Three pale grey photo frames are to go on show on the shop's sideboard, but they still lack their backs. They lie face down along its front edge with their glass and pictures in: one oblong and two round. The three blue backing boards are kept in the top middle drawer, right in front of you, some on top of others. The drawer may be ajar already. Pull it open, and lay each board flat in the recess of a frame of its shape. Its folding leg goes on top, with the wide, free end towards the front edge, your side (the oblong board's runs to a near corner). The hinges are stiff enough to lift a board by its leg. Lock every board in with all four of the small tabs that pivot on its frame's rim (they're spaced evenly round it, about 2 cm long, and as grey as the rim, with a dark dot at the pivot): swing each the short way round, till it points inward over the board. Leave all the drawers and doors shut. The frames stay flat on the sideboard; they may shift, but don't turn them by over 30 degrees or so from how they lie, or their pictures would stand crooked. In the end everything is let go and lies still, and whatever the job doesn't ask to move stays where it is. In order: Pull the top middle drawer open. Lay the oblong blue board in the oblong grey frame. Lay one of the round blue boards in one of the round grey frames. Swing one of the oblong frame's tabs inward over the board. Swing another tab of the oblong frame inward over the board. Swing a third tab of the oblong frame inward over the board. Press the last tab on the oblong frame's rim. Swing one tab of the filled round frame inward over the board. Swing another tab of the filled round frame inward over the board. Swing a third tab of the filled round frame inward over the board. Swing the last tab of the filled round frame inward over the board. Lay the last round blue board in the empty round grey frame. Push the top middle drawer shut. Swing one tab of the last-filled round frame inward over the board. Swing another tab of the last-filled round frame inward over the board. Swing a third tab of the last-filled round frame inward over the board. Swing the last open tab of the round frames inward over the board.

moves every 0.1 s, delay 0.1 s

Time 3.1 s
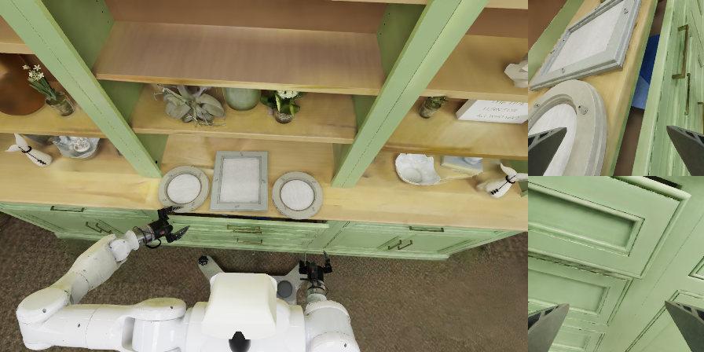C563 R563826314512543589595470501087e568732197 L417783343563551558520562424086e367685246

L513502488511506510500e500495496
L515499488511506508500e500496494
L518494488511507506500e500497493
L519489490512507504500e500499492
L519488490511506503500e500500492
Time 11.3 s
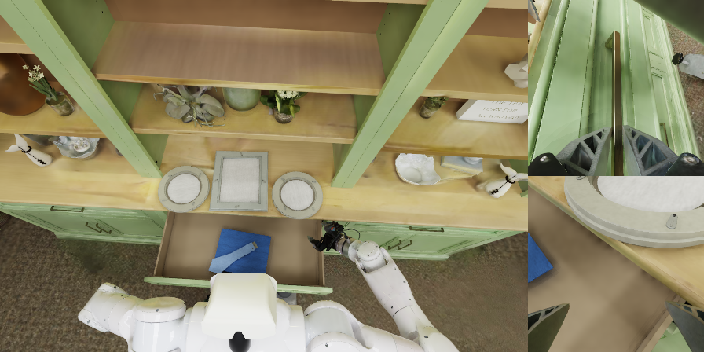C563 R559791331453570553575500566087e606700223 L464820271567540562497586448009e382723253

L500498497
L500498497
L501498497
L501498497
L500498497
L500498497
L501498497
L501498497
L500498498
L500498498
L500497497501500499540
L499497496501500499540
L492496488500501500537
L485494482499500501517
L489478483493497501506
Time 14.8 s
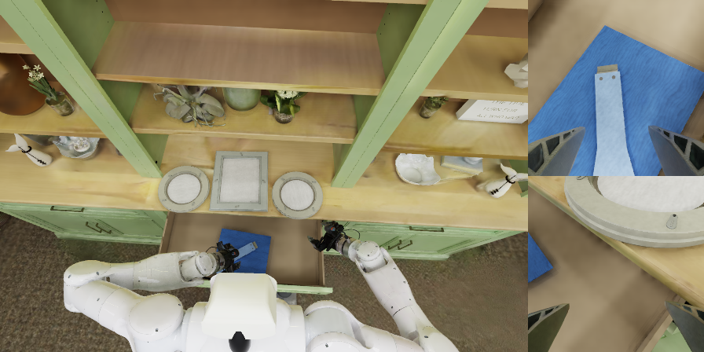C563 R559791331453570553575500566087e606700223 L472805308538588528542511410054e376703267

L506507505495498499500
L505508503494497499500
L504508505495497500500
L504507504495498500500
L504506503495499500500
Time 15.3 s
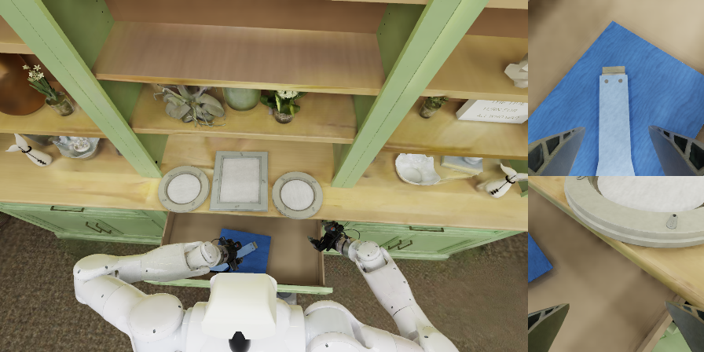C563 R559791331453570553575500566087e606700223 L474808311537590524547504412054e379706272

L504505503495499499500
L505506502496498499500
L503506502496498500500
L503504498497500500500
L502502497
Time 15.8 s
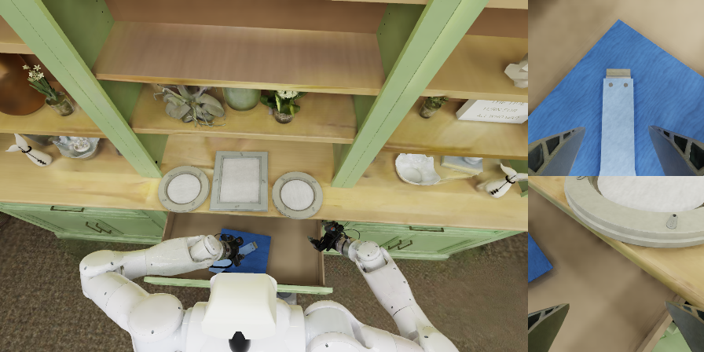C563 R559791331453570553575500566087e606700223 L475810314536591521549500413054e381708274

L502502496
L501502496
L501502496
L501502497
L501501498
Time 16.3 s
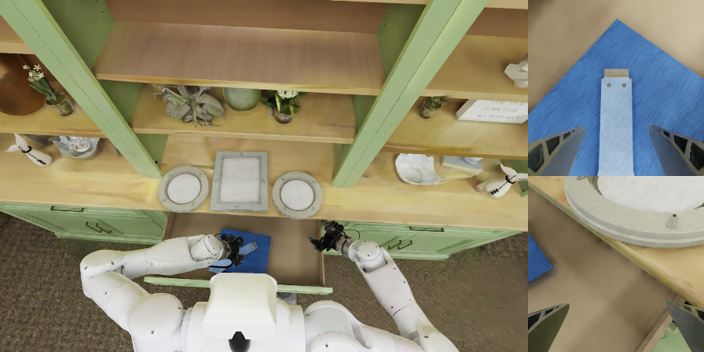C563 R559791331453570553575500566087e606700223 L476810313537591520549500413054e382708275

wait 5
L501513501
L502522502
L501524502
L502519503
L502515503
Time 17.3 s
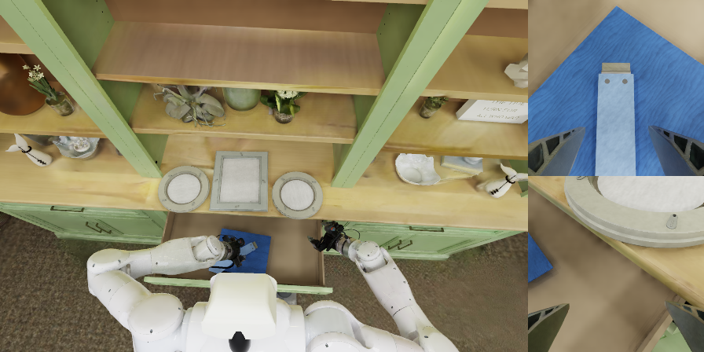C563 R559791331453570553575500566087e606700223 L476818314537591519549499413054e384711276

L502512502
L501510500
L500508500
L500507501
L500507501
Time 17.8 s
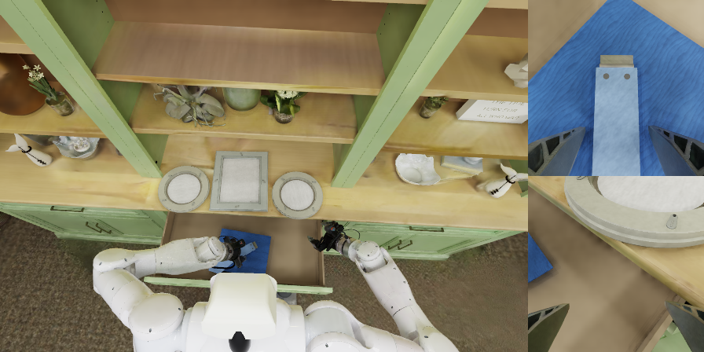C563 R559791331453570553575500566087e606700223 L477823314537591519549499413054e386713277

L500508501
L501506500
L501502501
hold
hold
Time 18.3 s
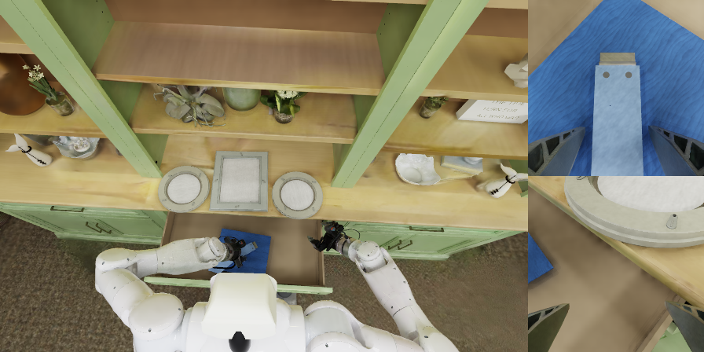C563 R559791331453570553575500566087e606700223 L477825314537591520549499413054e387714277

hold
L499501500500500500471
L499501500500500500471
L500501498500500500482
L500500500500500500487
L500500499500500500487
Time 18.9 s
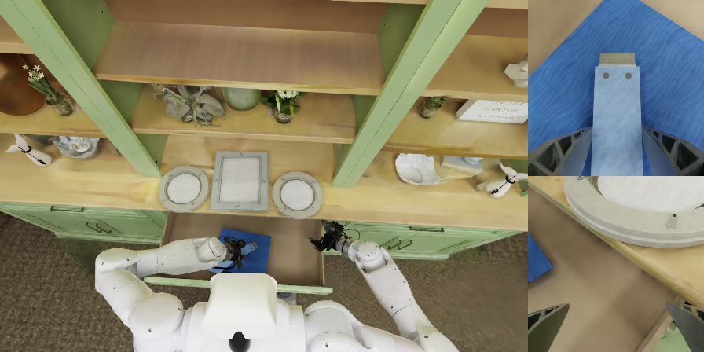C563 R559791331453570553575500566087e606700223 L477825314537591520549499413040e386713277

L500500500500500500487
L500491500
L500483500
L500469501
L500461502
L501473503
L501489504
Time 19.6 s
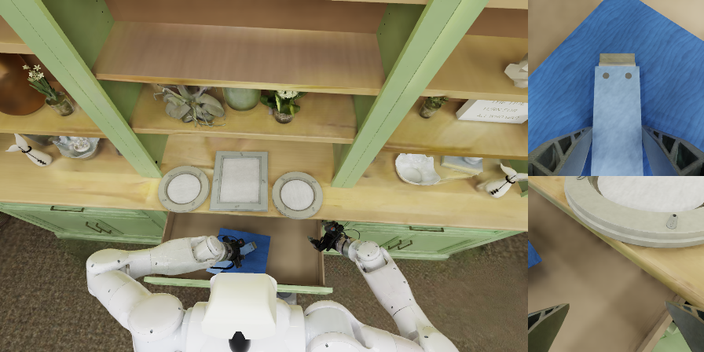C563 R559791331453570553575500566087e606700223 L477813313537591519548499412040e383710276

L499498503
L500498502
L500498502
L500498502
L500498502
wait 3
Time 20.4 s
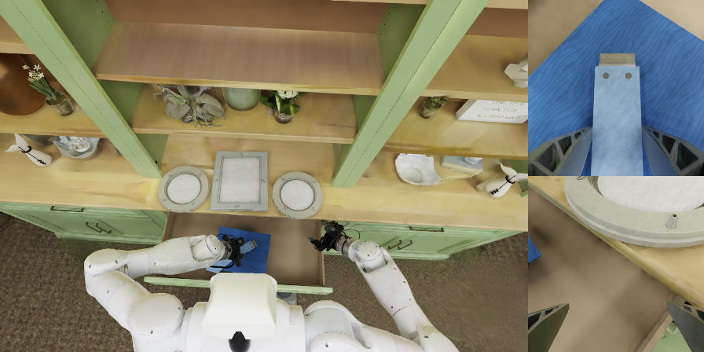C563 R559791331453570553575500566087e606700223 L477813313537591519548499413040e382708275

hold
L500478499
L501456498500499500490
L503443504501494499490
L501443506501489499490
L501446510501486499490
L502448514502485499490e499484509
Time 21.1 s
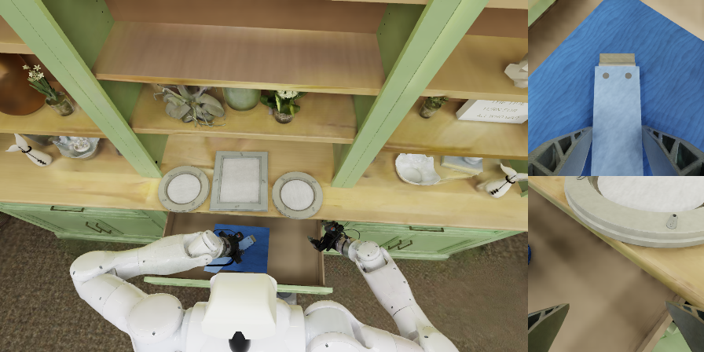C563 R559791331453570553575500566087e606700223 L476788314533591523561498421040e379703274

L503456520502484500490e504484518
L502463525501483500490
L504473529501483499490
L504479533501482500490
L504488535500482500490
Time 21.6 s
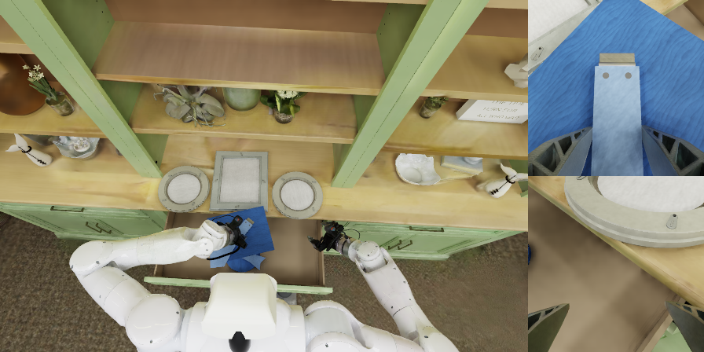C563 R559791331453570553575500566087e606700223 L477772326524591534583499444039e383698282

L505491537501482500490
L503497538501482500490
L505500537500482499490e523495526
L503501523500489500490e514490518
L502501524501490501490
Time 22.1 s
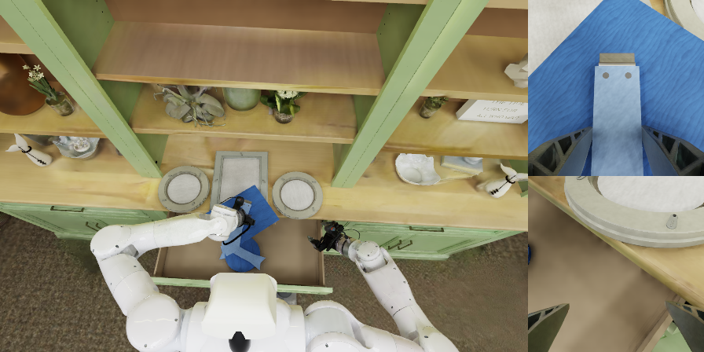C563 R559791331453570553575500566087e606700223 L479770343514591540595499470039e393698293

L502504530500485500490
L502503523500489500490
L503502523500489500490e517491516
L502504530500484500490e524488520
L500503537500482501490
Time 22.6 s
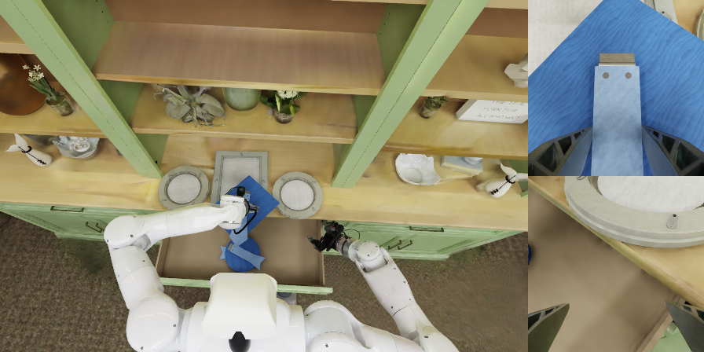C563 R559791331453570553575500566087e606700223 L480771356504591542600498495039e403697300

L501504535500482500490
L501503533500481500490
L501503530500481500490e532490516
L501503527500481500490e531486515
L498500527501483501490
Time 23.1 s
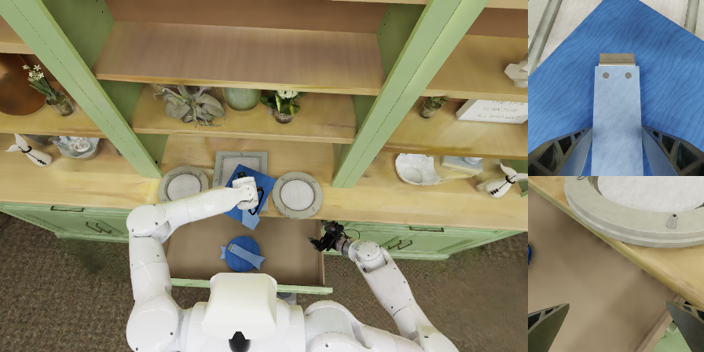C563 R559791331453570553575500566087e606700223 L480773371490591540596498528039e417694307

L499500517500489501490
L499502512500490500490
L498502513500488500490e519489506
L498503512500488500490e520487506
L497499511501493501490
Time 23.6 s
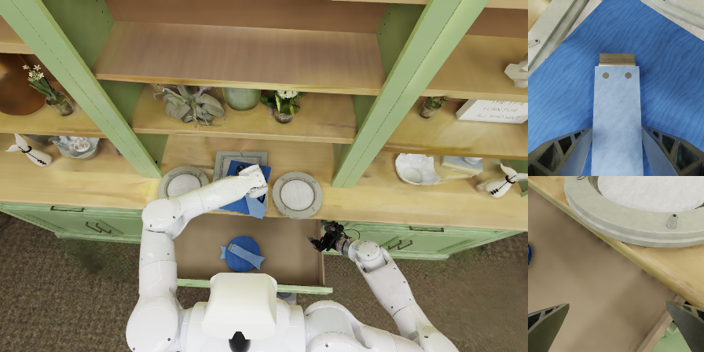C563 R559791331453570553575500566087e606700223 L480774379481591537588499548039e427691310

L498501508501495500490
L497503507500494500490
L497504506500493500490e514493503
L498505505500492500490e515493503
L496502508501493501490
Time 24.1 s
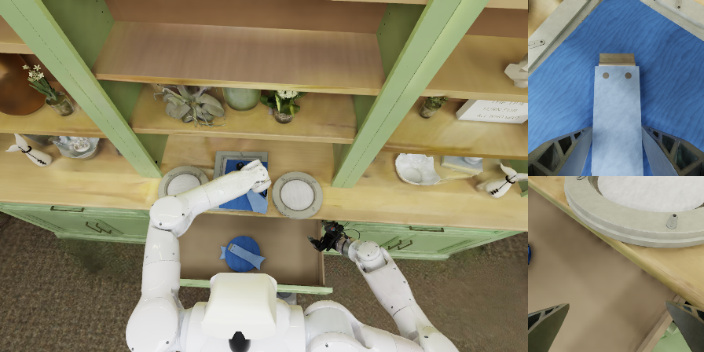C563 R559791331453570553575500566087e606700223 L479775382478591534582498557039e432689311

L498502506500495501490
L499502503
hold
hold
hold
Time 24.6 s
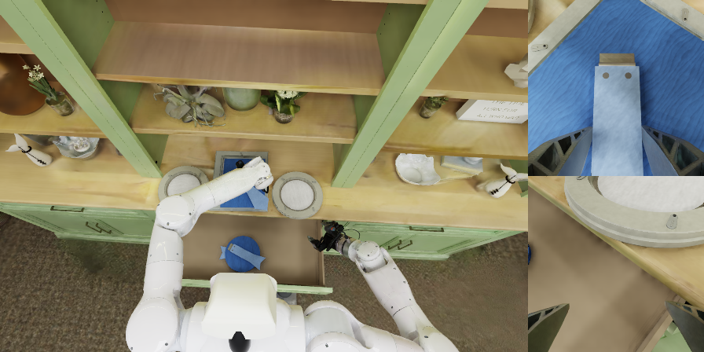C563 R559791331453570553575500566087e606701223 L478775383476591533579499561039e435688312

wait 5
R486503497499498499468
R471506493499497498468
R462506491499496498480
R462506491498496498500
R462505492499496498500
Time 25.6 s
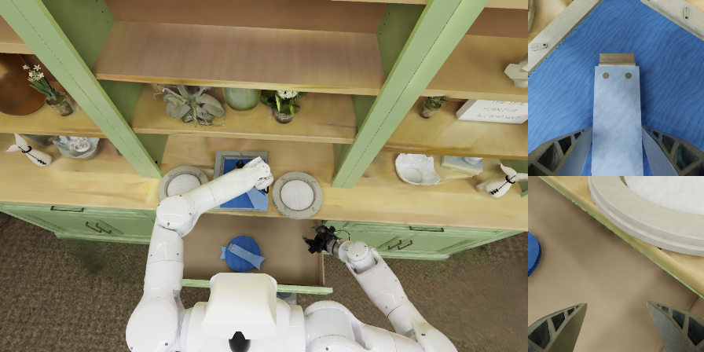C563 R547794328453574549572499570055e605704225 L478775383475591533579499561039e436688312

R462504492499496498500
R461505491498496498500
R461504492498495498500
R461503492499495498500
R462504492499495497500 Le500494501
